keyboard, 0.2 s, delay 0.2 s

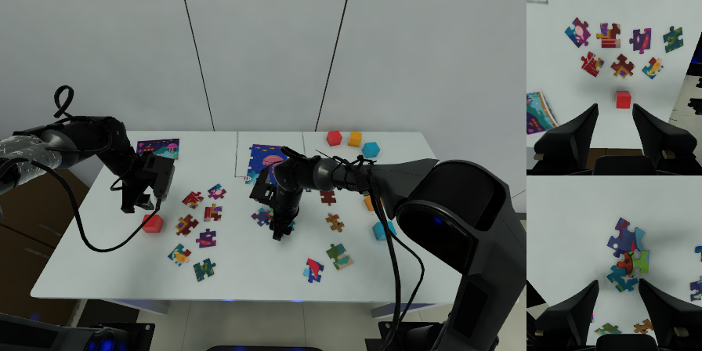R 50 582 271, -2 100 -3, 32 4 95, 66. L -288 490 301, 0 100 -1, 2 -1 -100, 56. Camera 617, -1 80 60, 100 1 0

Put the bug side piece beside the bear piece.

R> a4 f1 w7 q1 x1 L> x1
